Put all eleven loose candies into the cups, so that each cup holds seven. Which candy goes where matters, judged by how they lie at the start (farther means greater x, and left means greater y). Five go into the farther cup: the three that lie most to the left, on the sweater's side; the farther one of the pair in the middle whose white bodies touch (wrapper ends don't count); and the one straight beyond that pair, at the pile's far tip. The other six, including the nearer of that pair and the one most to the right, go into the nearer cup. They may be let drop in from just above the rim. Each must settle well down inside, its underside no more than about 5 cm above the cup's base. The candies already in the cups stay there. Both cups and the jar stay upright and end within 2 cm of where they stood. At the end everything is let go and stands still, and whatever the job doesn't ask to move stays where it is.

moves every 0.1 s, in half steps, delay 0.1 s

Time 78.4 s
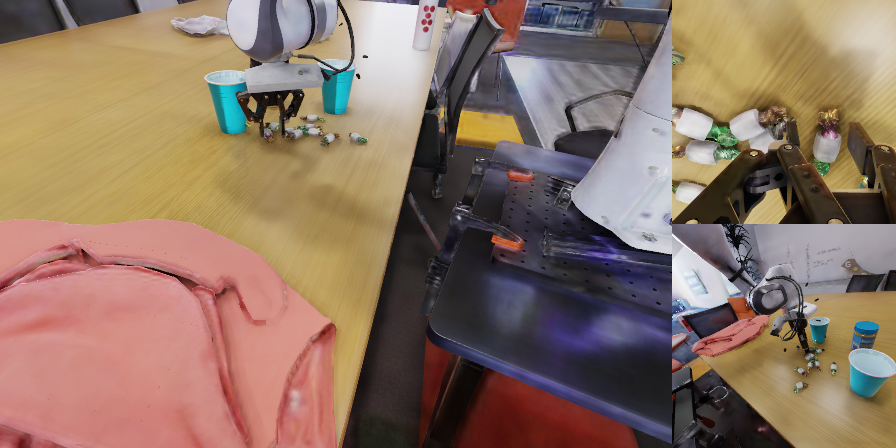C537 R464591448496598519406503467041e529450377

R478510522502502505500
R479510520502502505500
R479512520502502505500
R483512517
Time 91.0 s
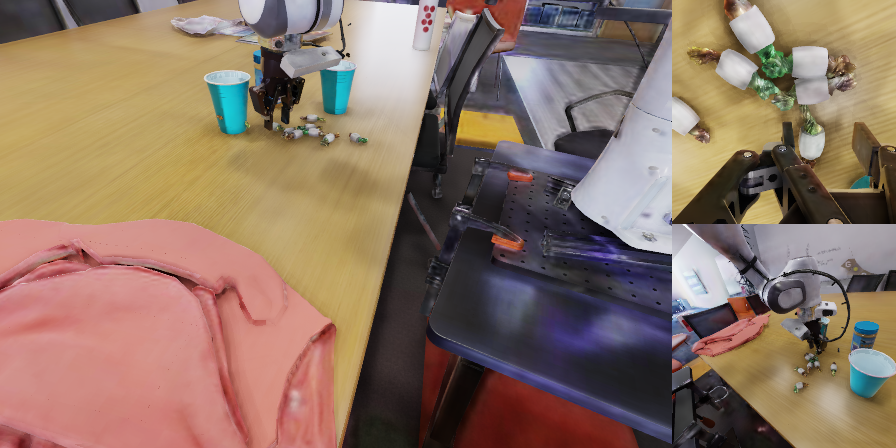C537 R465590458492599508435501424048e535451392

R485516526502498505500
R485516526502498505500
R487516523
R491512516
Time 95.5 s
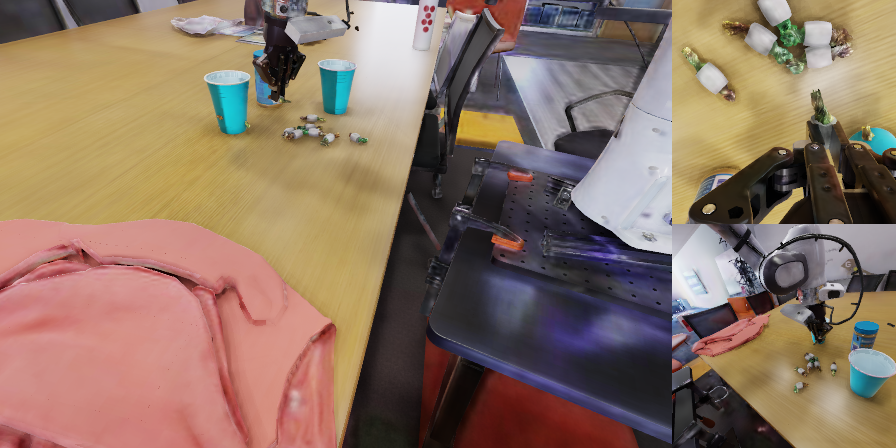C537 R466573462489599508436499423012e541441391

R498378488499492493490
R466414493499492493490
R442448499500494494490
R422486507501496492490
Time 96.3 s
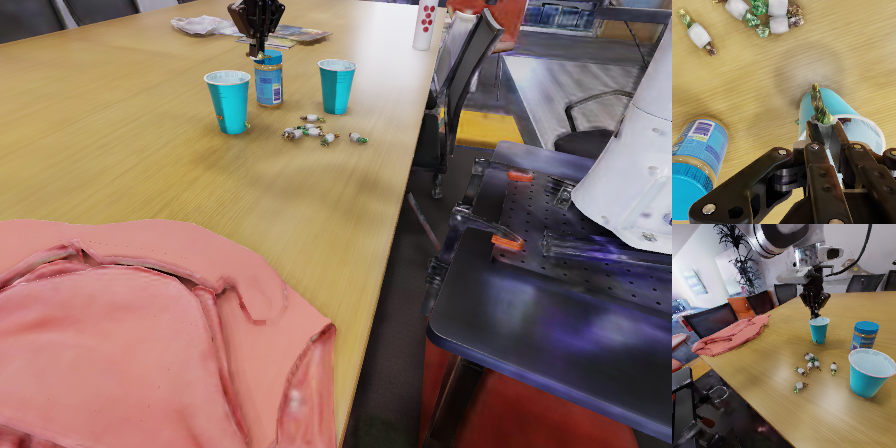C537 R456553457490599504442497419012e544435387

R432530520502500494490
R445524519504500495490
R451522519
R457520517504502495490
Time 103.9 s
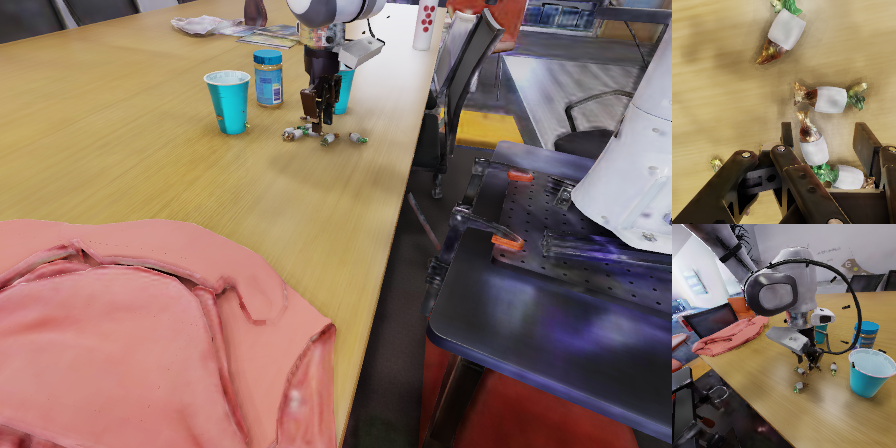C537 R492588453503600501455502411049e544439394

R483528517497502507500
R483528517498502506500
R483522517500502506500
R483518517500502506500
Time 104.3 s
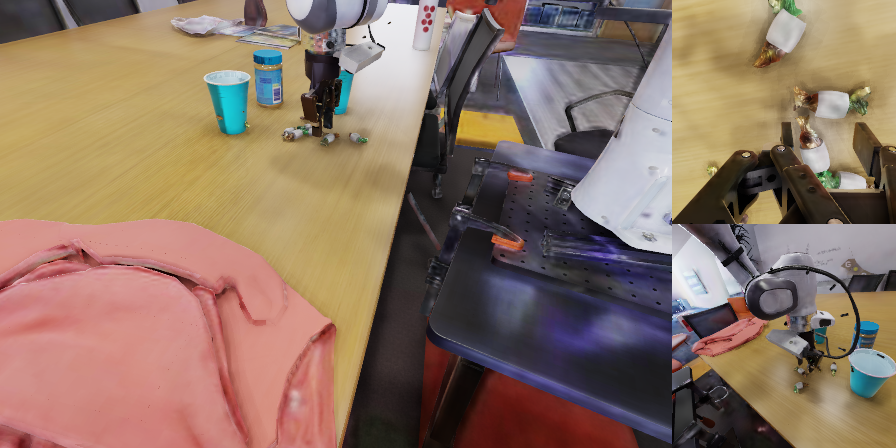C537 R492590453503600501455502411049e544440395

R481514516498502506500
R483512517
R483512517
R483512517
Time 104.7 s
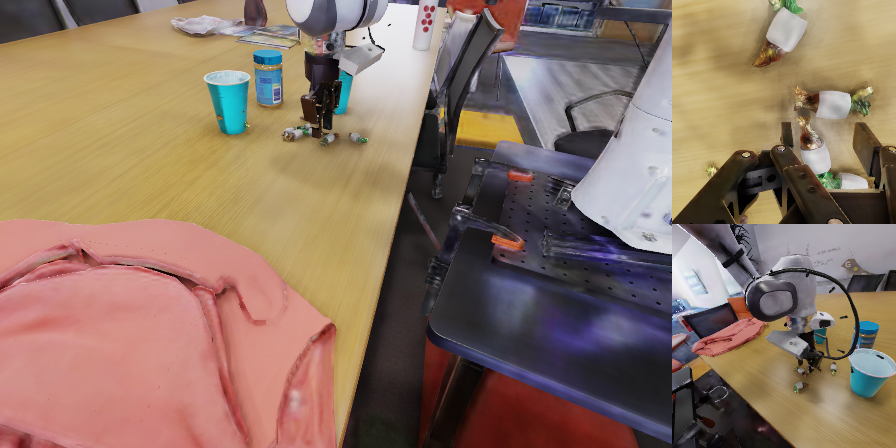C537 R492591453502600501455502411049e544441395

R486512514
R490510509
R494506504
hold
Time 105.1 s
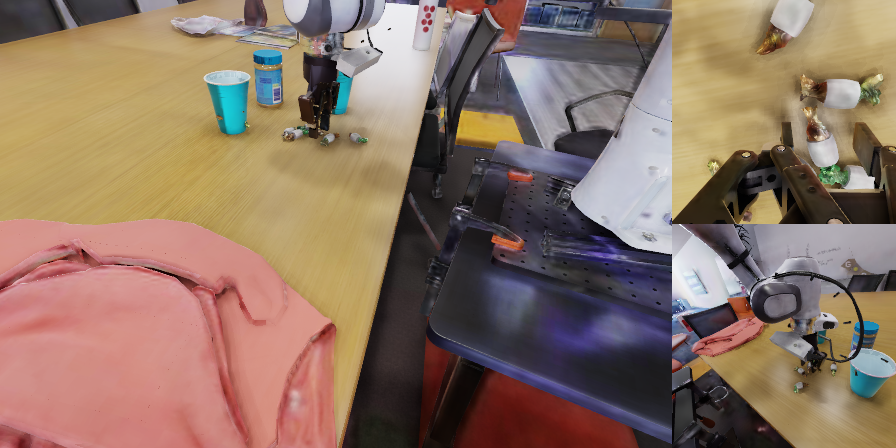C537 R490592455500600500454500411049e543442397

hold
R501496496
R503496497
R503496497
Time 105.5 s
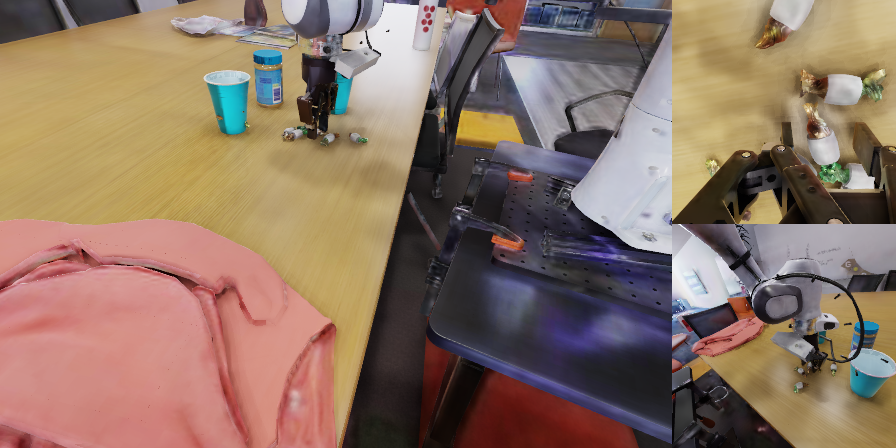C537 R489593455500600500454500411049e543443397

R503496497
R503496497
R503496497
R503496499
R503496499
R503496499
R503496499
R503496499
R503496499
R503496499
R503498499
R504500500
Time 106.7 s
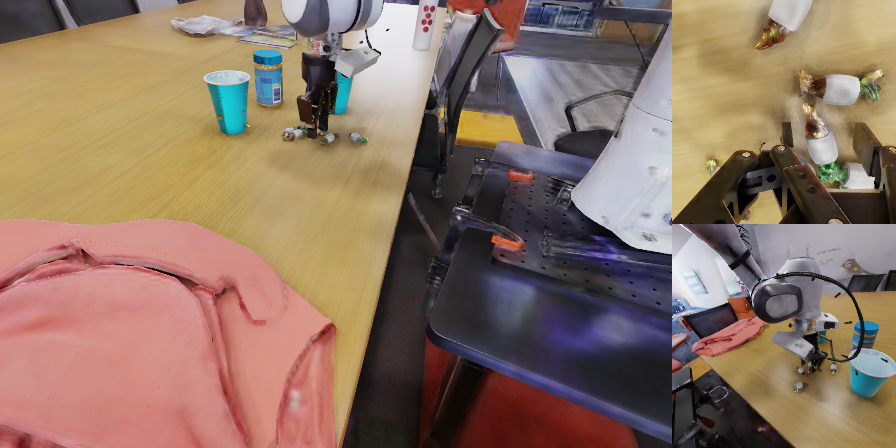C537 R489593455500600499454500411049e543443397

R504500500
R504500500
hold
hold
hold
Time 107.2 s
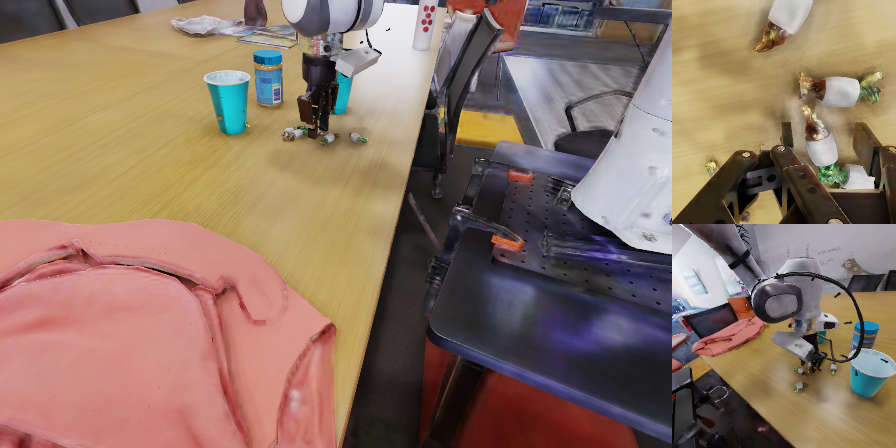C537 R490592455500600499454500411049e543443397

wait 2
R500500500502498501460
R500500500502498501460
R500500500502500501460
R497500501502500501464
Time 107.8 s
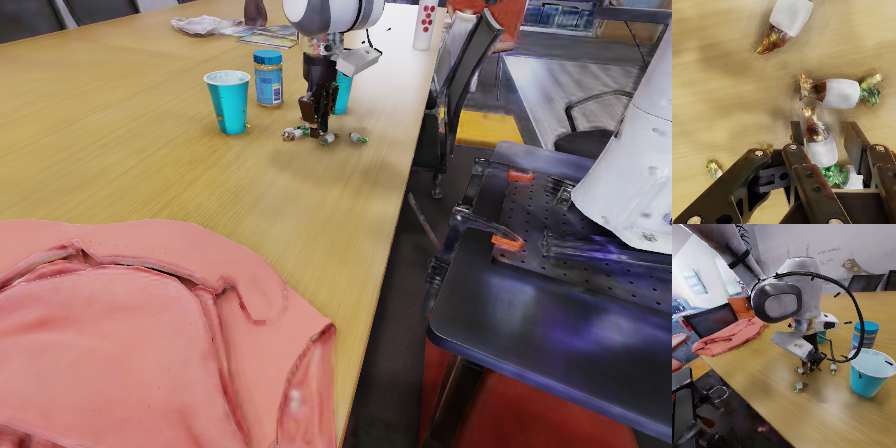C537 R490592455500600499455500411031e543442397

R497502501502500501474
R497502501502500501480
R497502501502500501480
R497502501500500500480
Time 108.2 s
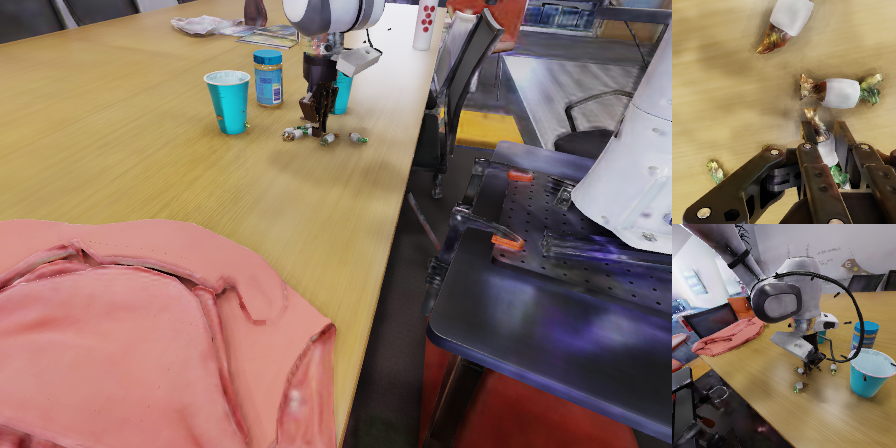C537 R490592455500600500455500411020e543442397

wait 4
R500464504
R501426507500498500490
R504392517500490500490
R512370520499482497490
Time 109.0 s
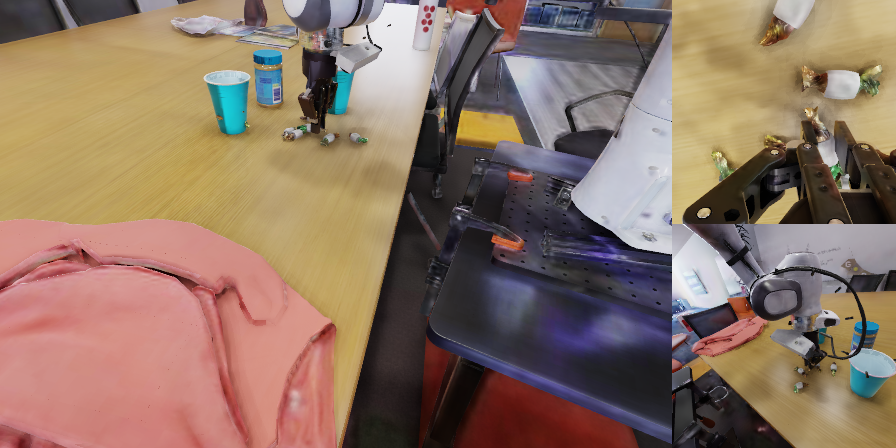C537 R489589456499600501455500411020e545440396

R522368530499476497490
R530374538497474497490
R534396544497474497490
R534414550497476497490
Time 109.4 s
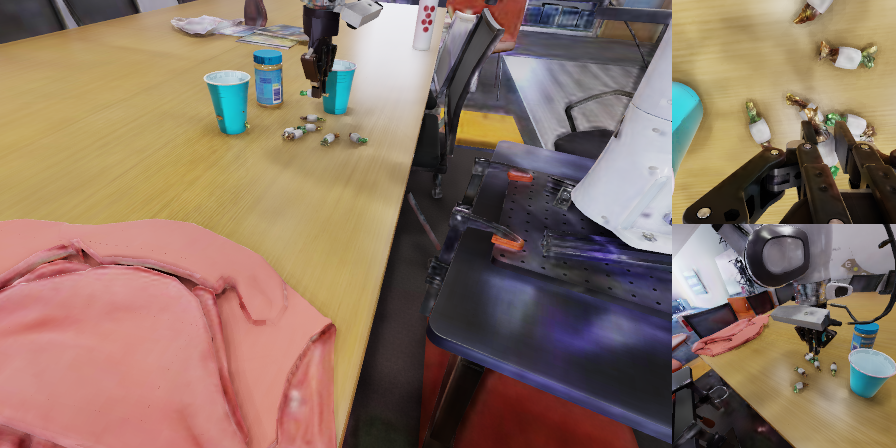C537 R489570462499600501464501407020e551432393

R533432558497478497490
R528444565497478497490
R526456575499478497490
R524464581499478497490
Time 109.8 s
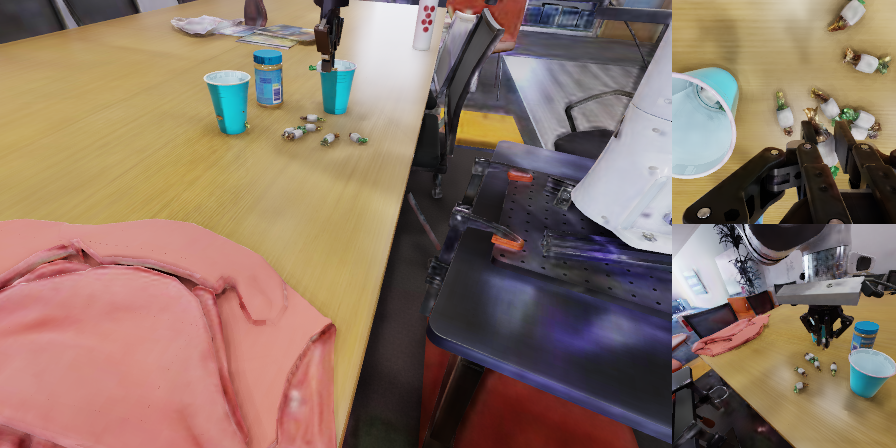C537 R494559470499600501474501403020e557428394

R524478585499478497490
R523488589497478497490
R519504587497480497490
R515518581497482497490
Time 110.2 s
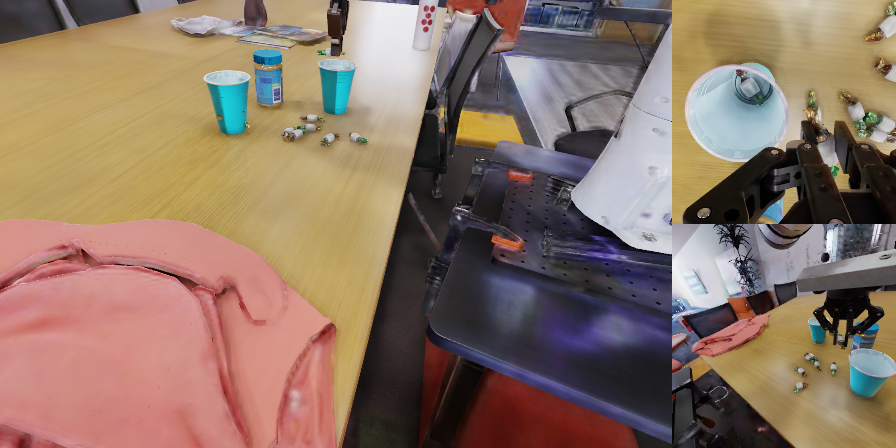C537 R498554481499600501484501401020e559428397

R509526570497484497490
R500524548497488497490
R497524540497490497490
R496522533498490499490
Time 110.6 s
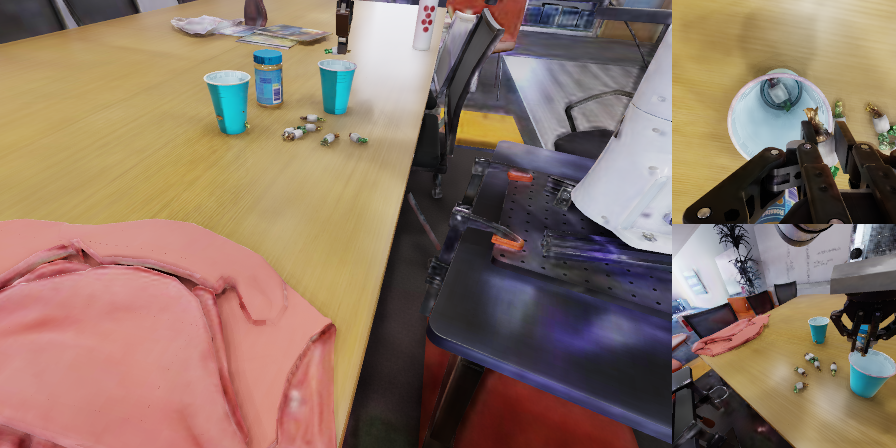C537 R501556489500600501490501400020e559432402

R496520533498492499490
R498518532498492499490
R498518532498492499490
R499518530496492499490
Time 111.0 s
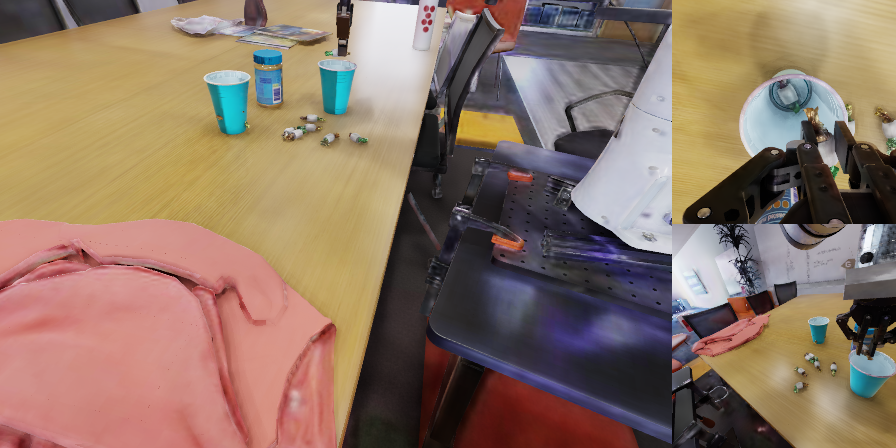C537 R502557492500600501494501400020e558434404

R500518528496494499490
R499516525496494499490
R498514521498496499527
R496512516498496499527
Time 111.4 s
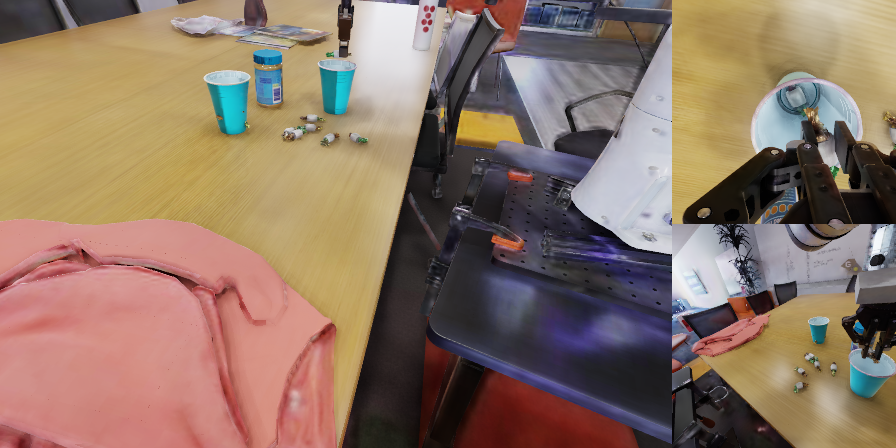C537 R502559495500600501496501400020e558436406

R496510511498498499527
R494508510498498499519
R496508511498498499509
R496508511
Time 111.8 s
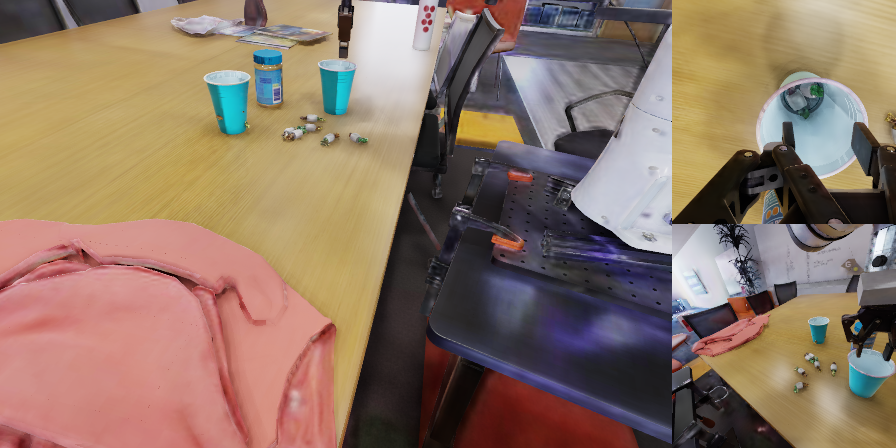C537 R502559495500600501496501400047e558436406

R496508509
R500506506
R499504504
hold
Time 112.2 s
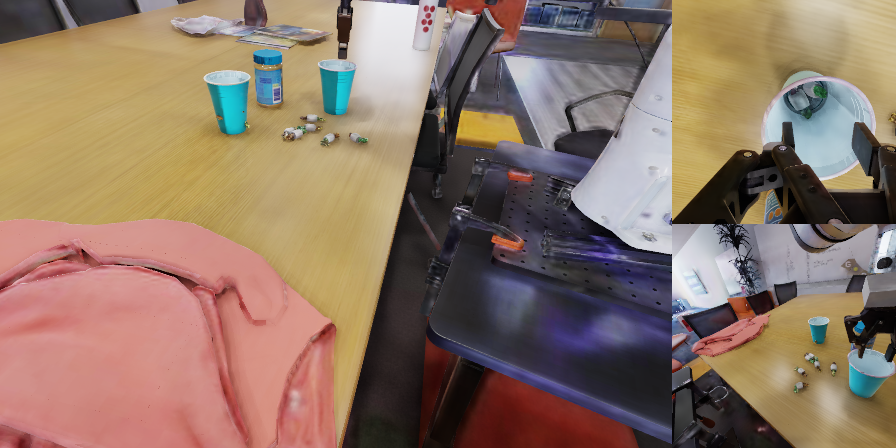C537 R502560497500600501497501400048e558438408

hold
hold
hold
hold
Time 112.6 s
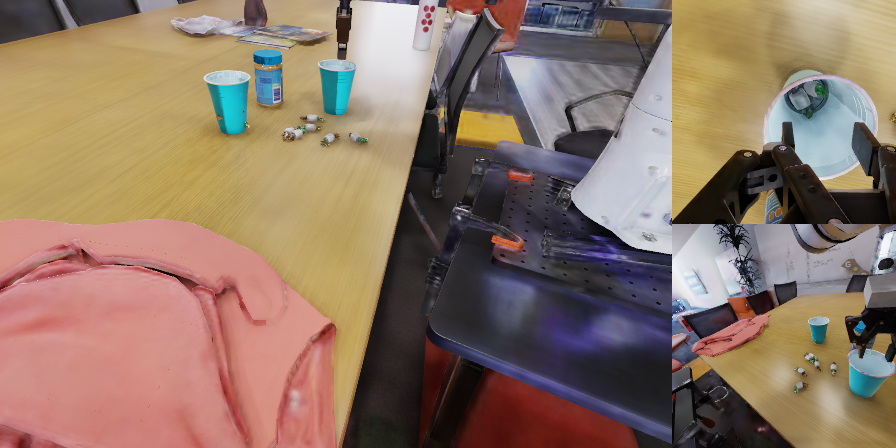C537 R501560497500600500497500400048e557438408

hold
hold
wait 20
R490494477500494500500
R477486454500490500500
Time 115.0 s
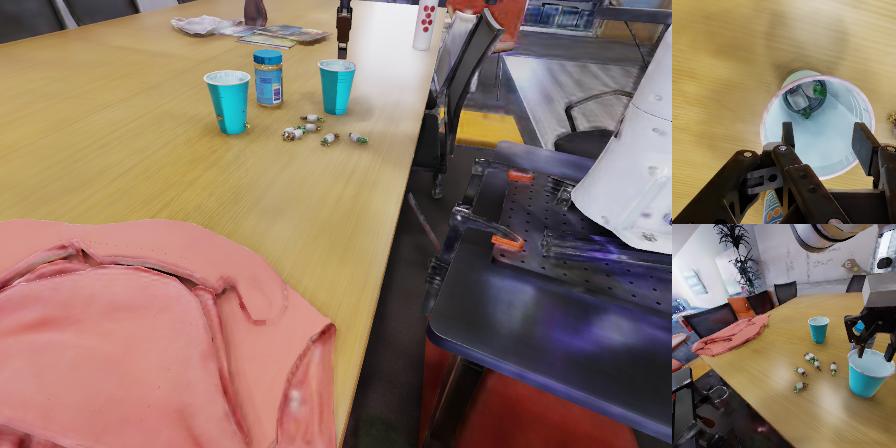C537 R501560496500600500497500400048e558437407

R469482432500484500500
R461480420500482500500
R461486415501480503500
R462494416501480503500
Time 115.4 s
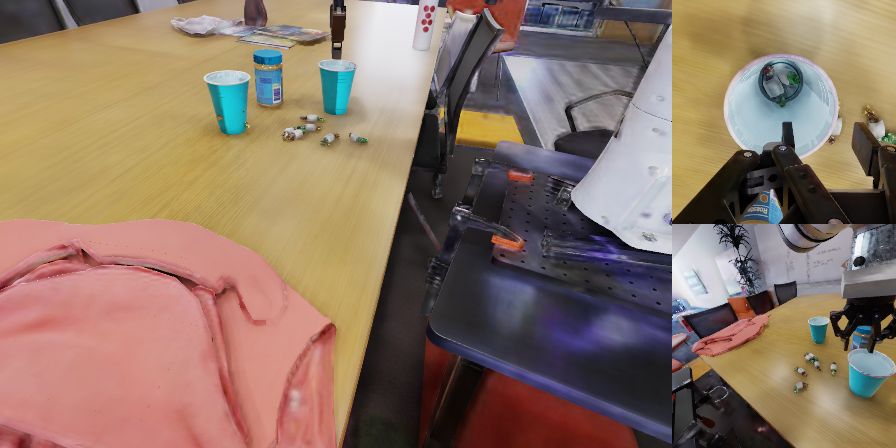C537 R497558487502600499504499400048e557434404

R465506419501482503500
R467516422501482503500
R466530428501482503500
R467542433503480503500
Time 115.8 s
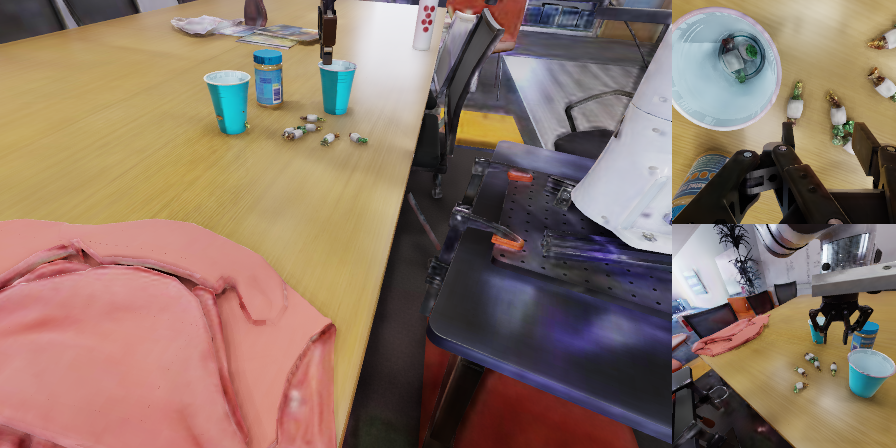C537 R492559474502600499513499401048e557431399

R470556445503480503500
R473566455503480503500
R477578471501482503500
R478590485501482503500
